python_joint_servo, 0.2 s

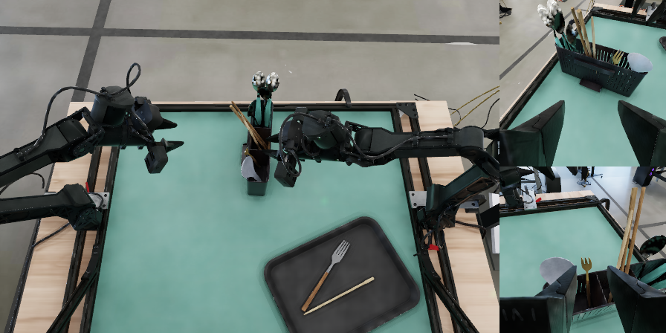R joints -15 87 57 1 5 -1, 132 -23 208, 31 81 -50, 94 -32 7, 29. L joints 40 53 41 -26 14 10, 156 206 221, 30 -75 -58, -93 -38 1, 50. Camera -298 21 1016, 42 0 -91, 0 -100 -1
right.servo_j([-0.262, 1.526, 1.000, 0.009, 0.095, -0.020])
right.gripper.move(0.029)
left.servo_j([0.694, 0.922, 0.724, -0.452, 0.246, 0.171])
left.gripper.move(0.050)

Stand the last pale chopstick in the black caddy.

right.servo_j([-0.139, 1.617, 1.101, -0.178, 0.075, 0.008])
